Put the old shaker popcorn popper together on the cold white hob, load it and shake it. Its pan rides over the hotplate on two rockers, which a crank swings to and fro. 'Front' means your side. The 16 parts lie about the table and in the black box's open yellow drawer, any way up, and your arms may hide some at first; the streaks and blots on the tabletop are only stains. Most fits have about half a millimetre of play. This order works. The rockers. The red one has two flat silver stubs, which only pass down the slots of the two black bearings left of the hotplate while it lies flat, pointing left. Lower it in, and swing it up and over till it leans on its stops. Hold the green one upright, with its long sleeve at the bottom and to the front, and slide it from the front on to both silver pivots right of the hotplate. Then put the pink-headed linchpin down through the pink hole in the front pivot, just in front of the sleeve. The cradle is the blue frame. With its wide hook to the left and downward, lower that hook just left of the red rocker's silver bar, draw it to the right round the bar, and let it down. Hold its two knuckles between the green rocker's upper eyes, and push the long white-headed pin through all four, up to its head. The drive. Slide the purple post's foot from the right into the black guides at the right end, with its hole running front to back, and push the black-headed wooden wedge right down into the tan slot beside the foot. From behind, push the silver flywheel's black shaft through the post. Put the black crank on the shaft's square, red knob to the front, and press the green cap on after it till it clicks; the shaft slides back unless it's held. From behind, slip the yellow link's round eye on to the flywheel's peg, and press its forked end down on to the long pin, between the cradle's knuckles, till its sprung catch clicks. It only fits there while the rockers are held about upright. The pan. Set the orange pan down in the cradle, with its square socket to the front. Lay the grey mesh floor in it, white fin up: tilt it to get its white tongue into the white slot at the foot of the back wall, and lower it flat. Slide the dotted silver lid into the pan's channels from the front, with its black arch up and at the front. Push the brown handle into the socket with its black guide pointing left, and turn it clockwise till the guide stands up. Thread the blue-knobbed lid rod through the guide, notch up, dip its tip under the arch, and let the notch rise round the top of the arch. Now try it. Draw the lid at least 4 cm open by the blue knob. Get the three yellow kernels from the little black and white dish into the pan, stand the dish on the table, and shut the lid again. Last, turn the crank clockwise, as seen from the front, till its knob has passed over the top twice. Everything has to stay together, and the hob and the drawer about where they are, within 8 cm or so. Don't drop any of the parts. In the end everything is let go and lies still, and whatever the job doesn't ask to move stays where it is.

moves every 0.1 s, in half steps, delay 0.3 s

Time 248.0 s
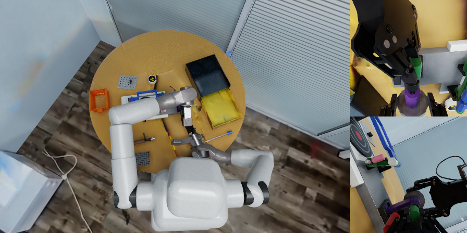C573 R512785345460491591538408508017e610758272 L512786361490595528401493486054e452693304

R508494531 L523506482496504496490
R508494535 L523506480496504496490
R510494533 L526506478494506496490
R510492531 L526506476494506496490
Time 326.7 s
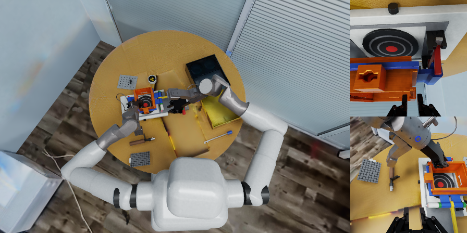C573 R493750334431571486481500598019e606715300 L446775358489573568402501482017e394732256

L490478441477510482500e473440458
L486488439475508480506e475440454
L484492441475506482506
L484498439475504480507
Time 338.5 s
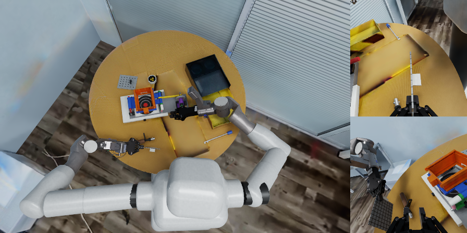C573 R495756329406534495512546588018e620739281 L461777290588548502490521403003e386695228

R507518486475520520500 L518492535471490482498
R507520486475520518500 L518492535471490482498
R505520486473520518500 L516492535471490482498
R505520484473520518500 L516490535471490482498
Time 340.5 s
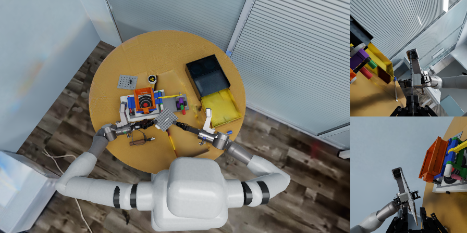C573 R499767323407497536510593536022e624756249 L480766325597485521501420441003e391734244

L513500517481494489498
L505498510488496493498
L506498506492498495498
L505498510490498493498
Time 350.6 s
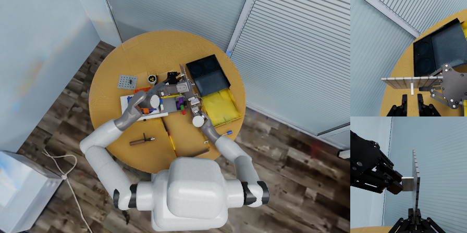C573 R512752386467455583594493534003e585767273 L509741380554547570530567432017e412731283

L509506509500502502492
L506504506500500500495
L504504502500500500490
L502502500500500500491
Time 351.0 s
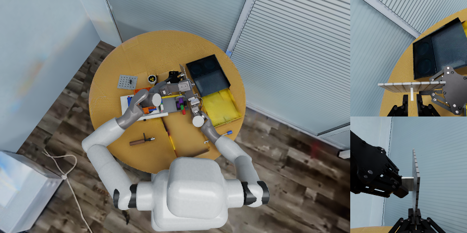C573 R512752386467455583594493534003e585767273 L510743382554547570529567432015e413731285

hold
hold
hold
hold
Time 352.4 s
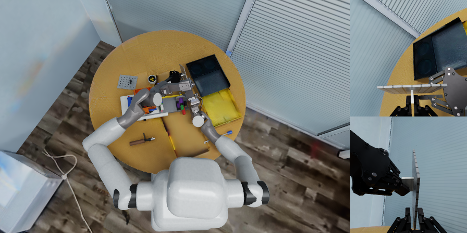C573 R512752386467455583594493534013e585767273 L511743382554547570529568432004e414731285

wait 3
R505510484
R512518467
R517526457
R515526455
R508516472 L484500493499510512497
R503506490 L469500488500520524497
L452494493502520530497
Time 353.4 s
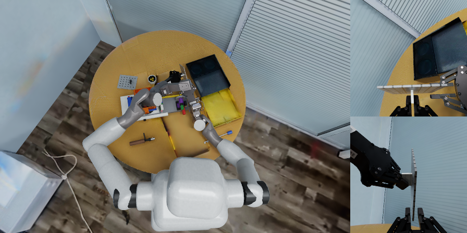C573 R515755381467454583594493533013e588769269 L511743382554547570529568432004e414730285

L452498493500520530497
L455500491502522528497
L452502493502520528497
L453506491500520530497
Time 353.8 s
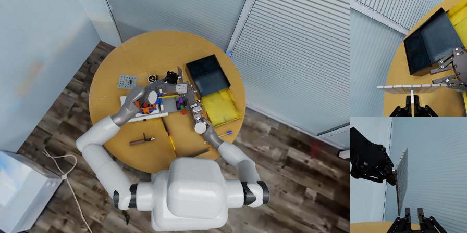C573 R515757378467455583594493533013e590769267 L506744379555556562508570429004e410723284

L455504491500522530497
L455506491500522530497
L454506493500520530497
L457508491500520528497
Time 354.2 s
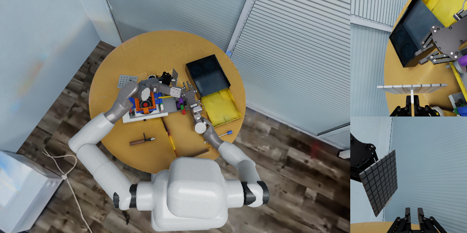C573 R515757378467455583594493533013e590769267 L498746376551568553482569430004e406716283

L457508491502520528497
L455512489500520530497
L455512489500522530497
L457512491500522528497
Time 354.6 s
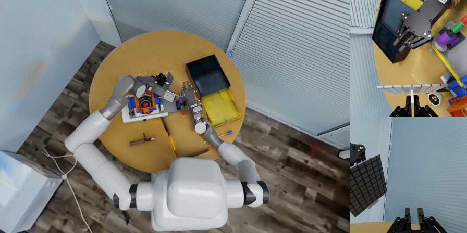C573 R515757378467455583594493533013e590769267 L489748373544578545456562435004e406711283

L457514489500522528497
L457516489500522530497
L459516489500520530497e500462498
L459518489500520528497e500456498
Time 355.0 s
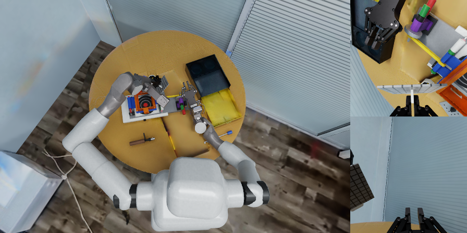C573 R515757378467455583594493533013e590769267 L482750371535585539437552442004e405707283

L455516489500522530497
L453520489500522530497
L459522487500522530497
L463522487500520528497e502466496
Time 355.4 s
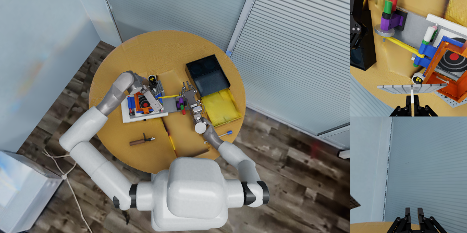C573 R515757378467455583594493533013e590769267 L474754368522591534419537454004e406701283

L471518488500518522497e504460496
L470514492501514520497
L476512492499512516497
L484512493499510512497
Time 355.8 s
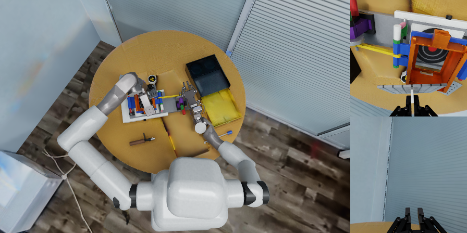C573 R515757378467455583594493533013e590769267 L465759365508595531407519468004e406698283

L486510495499508510497e506468498
L488510495499506510497e508462497
L484504497501506510497
L486506497501506508497
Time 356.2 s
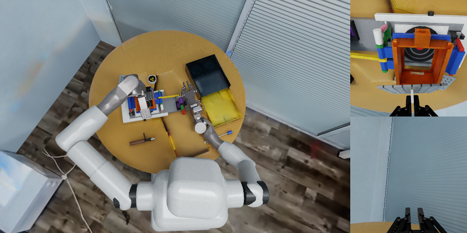C573 R515757378467455583594493533013e590769267 L460762364500595531403507477004e406694282

L490506495499506508497
L494504498e506478498
Le506480498
L496498502
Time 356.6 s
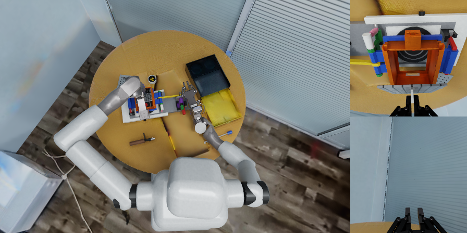C573 R515757378467455583594493533013e590769267 L458763363495595531402501481004e407690282

hold
hold
L500508500
L500516500
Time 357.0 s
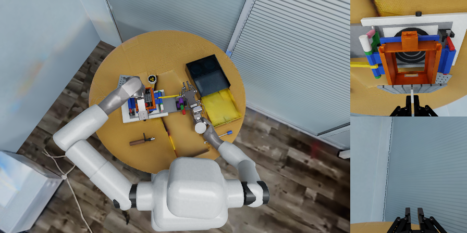C573 R515757378467455583594493533013e590769267 L457764363494595531402500482004e408688282

L500524500
L500524500
L500526500e506490502
L500528500e506490502
L496530502
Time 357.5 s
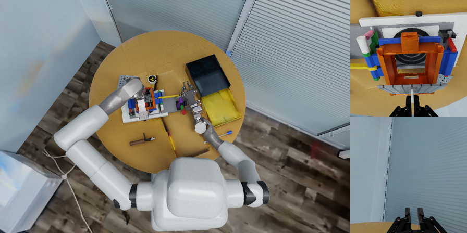C573 R515756378467455583594493533013e590769267 L457766363494595531402500482004e408688283

L498532500
L498526498
L500522498
L500520500
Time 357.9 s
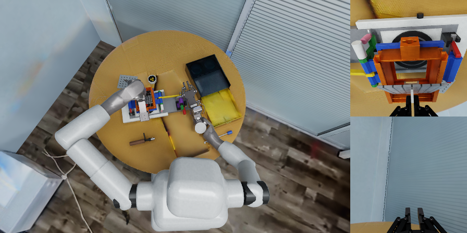C573 R515756378467455583594493533013e590769267 L457772363494595531402500482004e409688283

L500520500
L498518500
L498512500
L498512500
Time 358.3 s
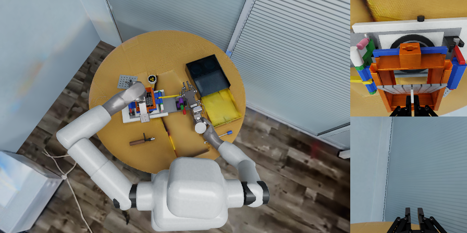C573 R515756378467455583594493533013e590769267 L457776363494595531402500482004e409690284

L500514502
L498514502
L498508502
hold
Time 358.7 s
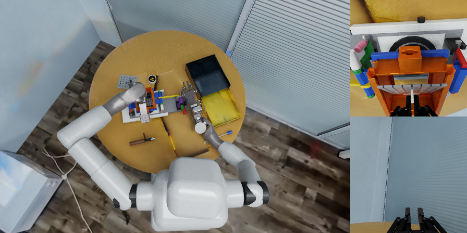C573 R515756378467455583594493533013e590769267 L457778363494595531402500482004e409691285

hold
hold
L500506502500500498507
L502510504
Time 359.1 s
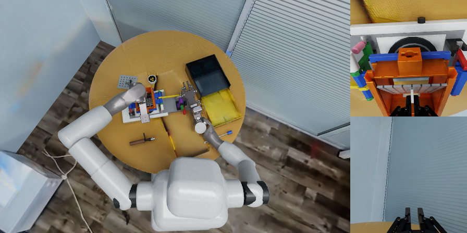C573 R515756378467455583594493533013e590769267 L457780364494595531402500482004e410691285

L500514500
L500516496
L501518492
L501520490
L501520488
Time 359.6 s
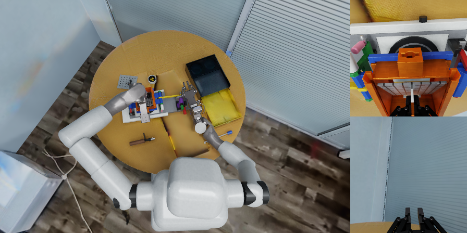C573 R515756378467455583594493533013e590769267 L457781364495595531402501482004e410692285

L501520490
L499514492
L499514492
L499516492
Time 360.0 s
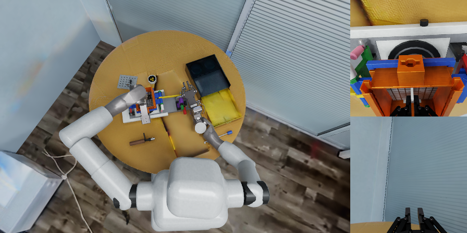C573 R515756378467455583594493533013e590769267 L458783364495595531402501482004e409693285

L499516492
L498508494
L498504496
L498504496
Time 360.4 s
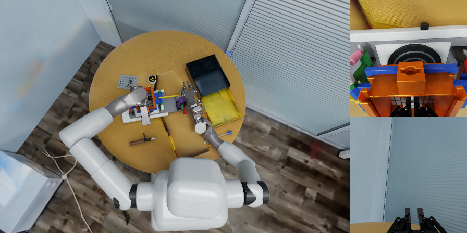C573 R515756378467455583594493533013e590769267 L458786363495595531402501482004e409694285

L498504496
L498504496
L500504496
L500504496
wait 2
L500502498498500502514
L500502498498500502509
L500500502500500500505
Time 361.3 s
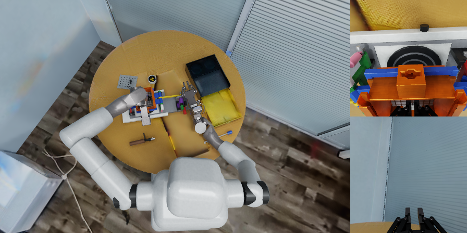C573 R515756378467455583594493533013e590769267 L458786362495595531402501482004e409694285

L500496504
L500496502
L500496502
L500498502
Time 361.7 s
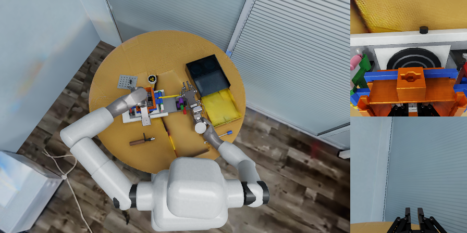C573 R515756378467455583594493533013e590769267 L458787362494595530402500482013e410694286

L500496504
L500496504
L500496502
L500496502
L502496504
L502496504
L502496504
L500496504
L500496504
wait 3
L502480502
L502462502
L499448518506504498500
L496444530510506497500
L489446549518508495500
L483448567525512494500
L477466571522514496507
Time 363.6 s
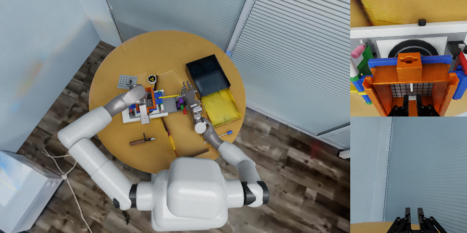C573 R515756378467455583594493533013e590769267 L457780364495595532401501484013e409692284

L471480568520514495507
L474492554516510497505e490526497
L466506550512510499506e494530502
L466516552510512499505
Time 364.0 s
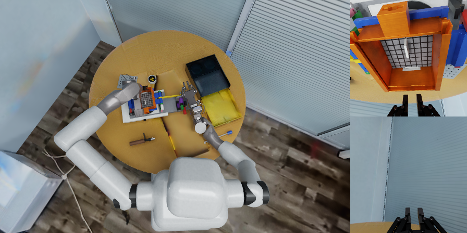C573 R515756378467455583594493533013e590769267 L455772375501589545400505493015e407691282

L461520547508508501500
L461530539504508502505
L455544535502508504500
L454546529500506506500
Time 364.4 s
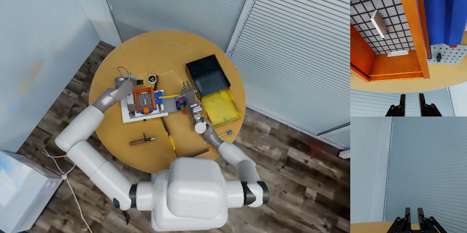C573 R515756378467455583594493533013e590769267 L448772388508583555400507504023e406696283

L456554521498504506500
L461558517496502506500
L461558513494502506500
L477536508
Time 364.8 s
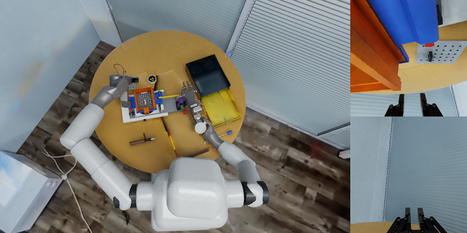C573 R515756378467455583594493533013e590769267 L440779395509582556401504510028e408699286

L480530505496500502500
L484532503
L482534503496500504500
L486528501
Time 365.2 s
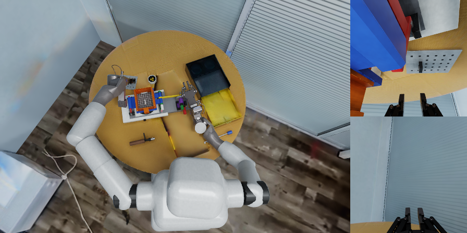C573 R515756378467455583594493533013e590769267 L434787398508584553401502511028e412703289

L490520501496500502500
L490518501
L492516501
L492518499
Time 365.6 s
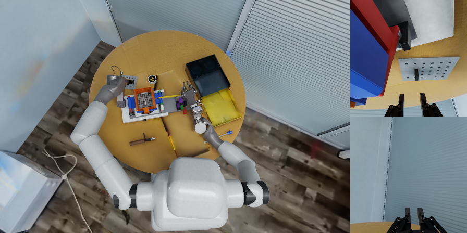C573 R515756378467455583594493533013e590769267 L431793398507586551401501512028e414705291

L492516499498500502500
L494514502
L496508502
L498506498
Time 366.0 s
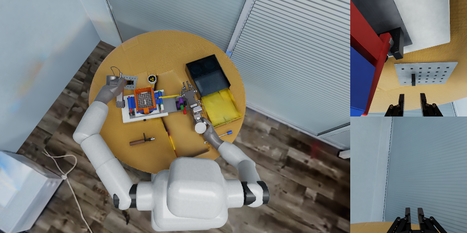C573 R515756378467455583594493533013e590769267 L430795398506586550401501512028e415707292

hold
hold
hold
hold
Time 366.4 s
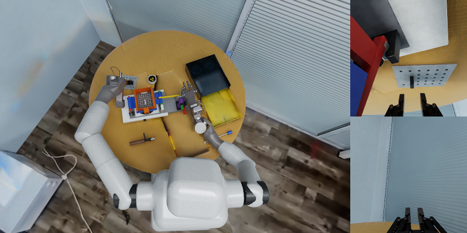C573 R515756378467455583594493533013e590769267 L429797399506586550401500512028e417708293

L499516508500500500495
L501528516498500500495
L499524512
L497518510
L497518510
L501518510
L500512506
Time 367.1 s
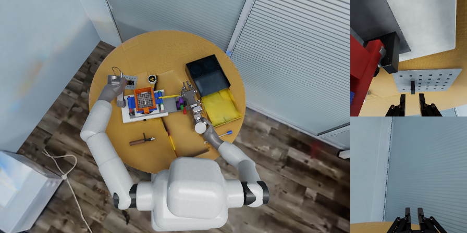C573 R515756378467455583594493533013e590769267 L429801401506587549401501512023e421711295

L500510506502500500493
L499510508502500500493
L502512506
L500510506500500500495
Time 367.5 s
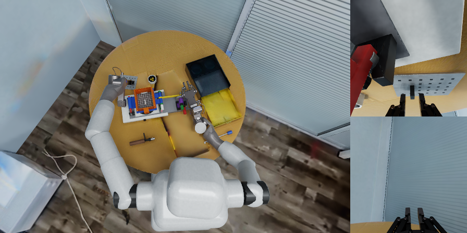C573 R515756378467455583594493533013e590769267 L429803402506587549401500512022e424713297

L500510506
L500506504500500502484
L500502502500500502486
L500500502500500500493
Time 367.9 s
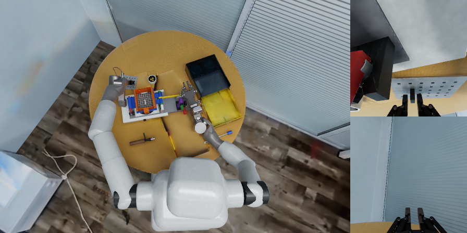C573 R515756378467455583594493533013e590769267 L430805403507586550401501512015e426715297

L500500500500500500493
L500500500500500500493
hold
hold
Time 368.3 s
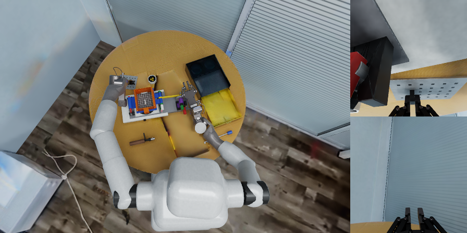C573 R515756378467455583594493533013e590769267 L430806404506587550401500512008e427716298

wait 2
L496478496500502500493
L492456493
L485430485500508500493
L482420475500514500493
L475414456502520500493
L476412444502526500493
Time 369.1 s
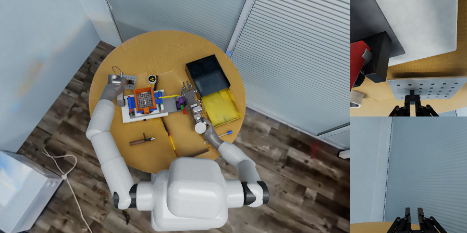C573 R515756378467455583594493533013e590769267 L429801402507587549401500513008e423712296

L483416433502530498493
L489416427502532498493
L499424422500534498493
L506428420502536500493
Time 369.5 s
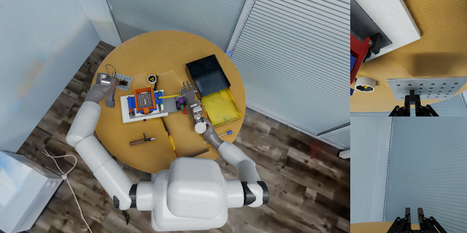C573 R515756378467455583594493533013e590769267 L425788394513587547404500526008e412701289

L513442429502532500493e455490433
L517452435502528498493e460502441
L524460450502524494493
L526466450502524498493
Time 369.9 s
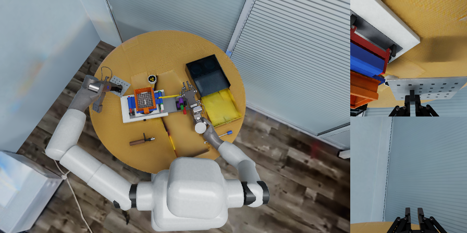C573 R515756378467455583594493533013e590769267 L423773376525588541414500552008e400691274

L528472442502526500493
L528476446502524498493
L530482448500524498493e482514467
L536488442500526500493e482518467
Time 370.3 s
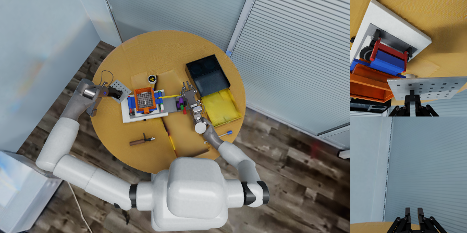C573 R515756378467455583594493533013e590769267 L427766364533587536425500566008e394691264

L542488447502524498493
L544492449502524498493
L546496447502526498493
L546500445500526498493
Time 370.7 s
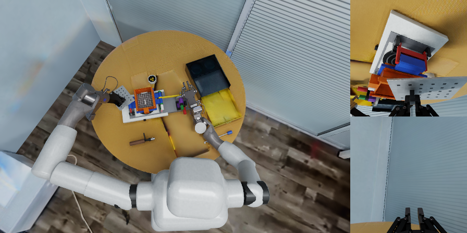C573 R515756378467455583594493533013e590769267 L433764352538587530438501578008e391692258

L548506447500524500493
L552510450500524500493
L554512448500524498493
L554516452500522498493
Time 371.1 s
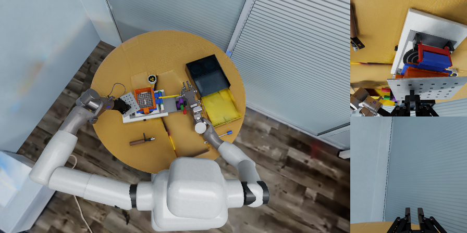C573 R515756378467455583594493533013e590769267 L441764343543587524451501587008e389693254

L555520454500520500493
L551522459500518500493
L534514472500512500493e498510502
L527514480500508500493
